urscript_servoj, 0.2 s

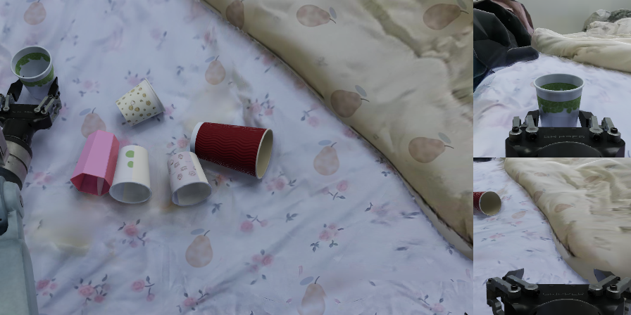R joints -110 76 72 136 17 -31 -39, 309 -326 114, 80 22 -56, 29 -96 4, 104. L joints 41 -74 -43 -72 -6 15 18, 712 410 48, 96 0 -28, -1 -100 -3, 59. Camera 124 36 913, 45 1 -89, 2 -100 0
servoj([-1.9190, 1.3333, 1.2612, 2.3799, 0.2961, -0.5462, -0.6846]) # right
rq_move(0) # right
servoj([0.7235, -1.2897, -0.7521, -1.2557, -0.0986, 0.2698, 0.3083]) # left
rq_move(109) # left

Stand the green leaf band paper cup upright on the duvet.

servoj([0.7152, -1.2912, -0.7513, -1.2508, -0.0995, 0.2719, 0.3069]) # left
rq_move(114) # left
